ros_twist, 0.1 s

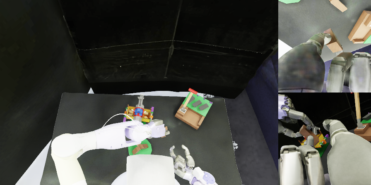R 311 -191 210, 89 14 44, 1 -96 29, 38, tips -43 -79 196, -39 -123 195, -18 -81 94, 4 -77 91, 19 -89 78. L 397 -100 206, 28 -18 -94, 30 -92 26, 22, tips -41 86 193, -40 117 193, -19 77 97, 5 76 97, 19 85 80. Camera 75 38 1285, 47 -2 -88, -2 -100 1

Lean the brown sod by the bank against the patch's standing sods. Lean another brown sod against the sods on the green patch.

right_twist: {linear: {x: 0.000, y: 0.000, z: 0.000}, angular: {x: 0.00, y: 0.00, z: 0.00}}
right_gripper: {position: 0.040}
right_thumb: {thumb_x: 0.000, thumb_y: 0.000, thumb_z: 0.000}
right_index: {index_x: 0.000, index_y: 0.000, index_z: 0.000}
right_middle: {middle_x: 0.000, middle_y: 0.000, middle_z: 0.000}
right_ring: {ring_x: 0.000, ring_y: 0.000, ring_z: 0.000}
right_little: {little_x: 0.000, little_y: 0.000, little_z: 0.000}
left_twist: {linear: {x: -0.220, y: 0.248, z: -0.335}, angular: {x: 0.68, y: 1.03, z: 0.44}}
left_gripper: {position: 0.003}
left_thumb: {thumb_x: 0.000, thumb_y: 0.000, thumb_z: 0.000}
left_index: {index_x: 0.000, index_y: 0.000, index_z: 0.000}
left_middle: {middle_x: 0.000, middle_y: 0.000, middle_z: 0.000}
left_ring: {ring_x: 0.000, ring_y: 0.000, ring_z: 0.000}
left_little: {little_x: 0.000, little_y: 0.000, little_z: 0.000}
